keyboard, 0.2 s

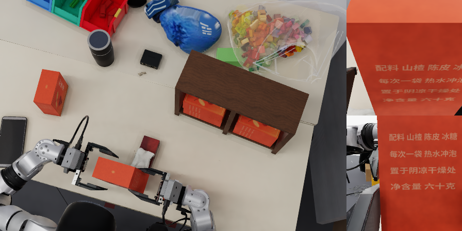R -89 1193 191, -95 -14 29, 30 -8 95, 49. L -160 1208 215, 95 11 -30, -31 9 -95, 81. Camera 1392, 0 96 29, 100 0 0

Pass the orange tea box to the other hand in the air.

R> d12 r1 s2 j1 x42 L> a6 f3 w8 j1
